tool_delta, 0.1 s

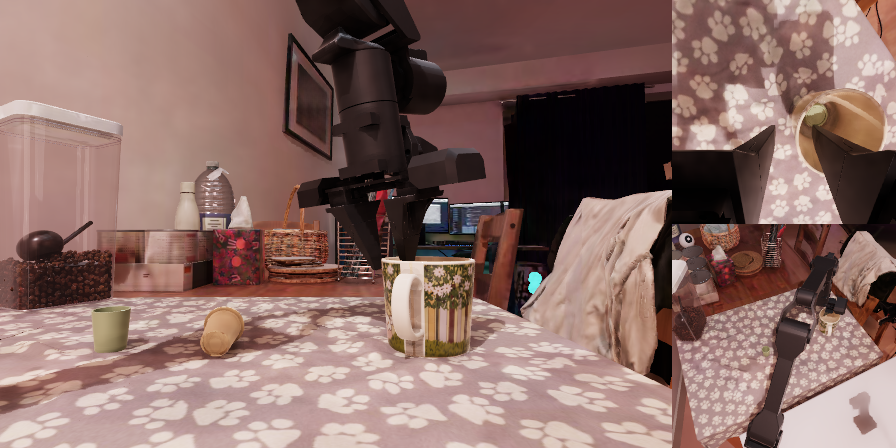R 53 22 374, 16 98 8, 70 -5 -71, 34. Camera 102, 0 -3 100, 100 0 0

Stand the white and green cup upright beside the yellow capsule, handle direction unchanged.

R500501513501500500499
